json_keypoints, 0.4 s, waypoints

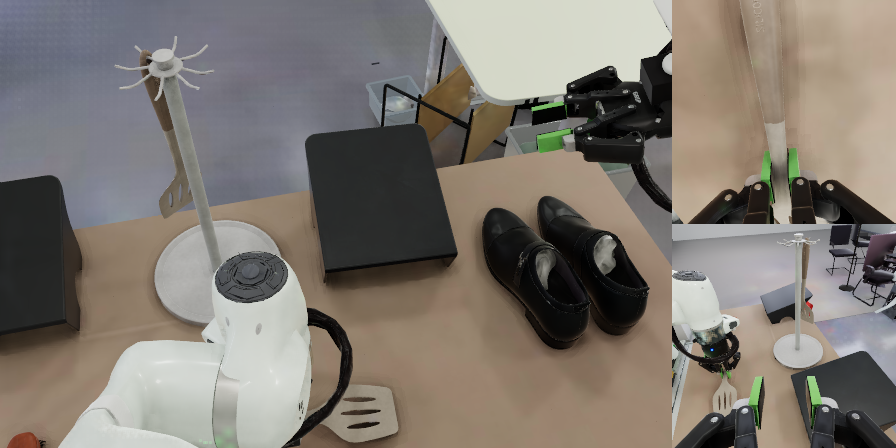R 472 -262 374, 26 92 -31, 96 -27 0, 42. L 342 74 33, 0 -6 -100, 100 -9 0, 15. Camera -10 93 857, 63 -14 -76, -22 -97 0
{"right": {"points": [441.6, -371.8, 411.0, 442.6, -253.5, 374.2, 502.0, -270.2, 374.0]}, "left": {"points": [342.3, 80.7, 152.4, 359.7, 72.0, 32.7, 324.7, 75.1, 32.5]}}

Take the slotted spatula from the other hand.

{"right": {"points": [442.0, -371.8, 410.9, 443.0, -253.6, 374.0, 502.2, -270.1, 373.8]}, "left": {"points": [329.2, 91.0, 230.3, 353.2, 64.6, 115.2, 335.4, 73.9, 111.2]}}
